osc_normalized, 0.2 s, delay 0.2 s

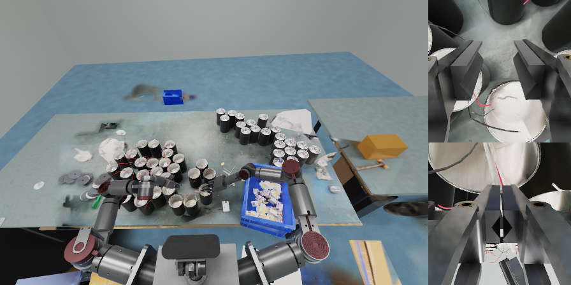R 431 7 187, 11 69 -72, -98 18 2, 2. L 445 183 240, 38 -20 -90, -48 -88 -1, 28. Camera -110 -69 1282, 66 0 -75, -2 -100 -2

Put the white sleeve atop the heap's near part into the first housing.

[0.003, -0.006, -0.033, 0.001, 0.005, -0.002, 0.60, 0.000, 0.000, 0.000, 0.000, 0.000, 0.000, 0.28]
